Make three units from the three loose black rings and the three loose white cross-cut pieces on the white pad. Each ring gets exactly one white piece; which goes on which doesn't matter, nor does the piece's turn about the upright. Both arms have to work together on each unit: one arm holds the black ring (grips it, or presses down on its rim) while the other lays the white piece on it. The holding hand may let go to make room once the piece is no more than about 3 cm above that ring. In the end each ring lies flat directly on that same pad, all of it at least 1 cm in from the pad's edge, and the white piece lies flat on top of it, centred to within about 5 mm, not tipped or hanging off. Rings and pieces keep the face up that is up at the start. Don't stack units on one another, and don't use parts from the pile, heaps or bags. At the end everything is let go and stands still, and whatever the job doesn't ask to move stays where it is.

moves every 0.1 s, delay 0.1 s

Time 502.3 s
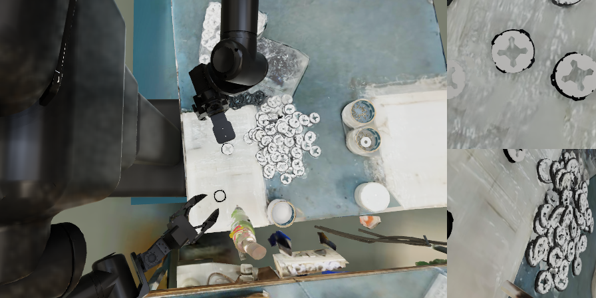C585 R490701225565551556565501424052e394609176 L490698295501600499406501465048e499602364

R503497500
R504497499
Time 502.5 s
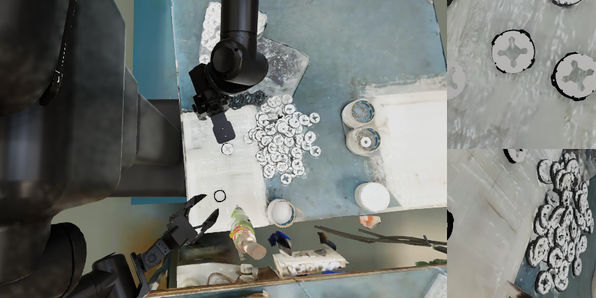C585 R490701225565551556565501424052e394609176 L490698295501600499406501465048e499602364

R504497500
R504497500
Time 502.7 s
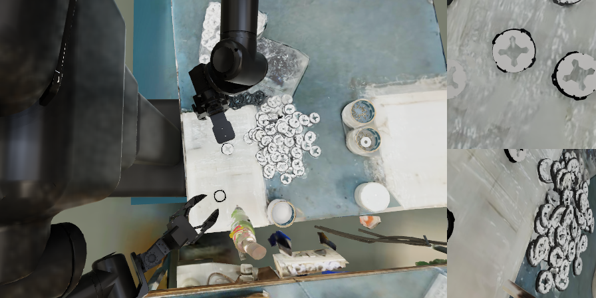C585 R490701225565551556565501424052e393609176 L490698296501600499406501465048e499602364

R503497500
R503497500
R503497500
R503497500
R503497500
R503497500
R502498500
R502498501
R502499501
R502499501
hold
